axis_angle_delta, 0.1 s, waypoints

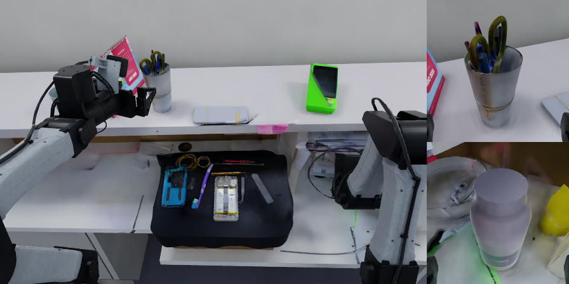R 353 -424 161, 57 -69 -45, -77 -64 0, 97. L 383 230 473, 92 -34 -19, -35 -94 1, 98. Camera -253 -3 872, 74 5 -67, 4 -100 -3

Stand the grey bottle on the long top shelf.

right position: 2.2 -3.1 -2.0; rotation: -0.20 0.92 0.32 0.7; gripper: 9.8
left position: 0.0 0.1 0.0; rotation: 0.83 0.56 0.05 0.5; gripper: 9.8
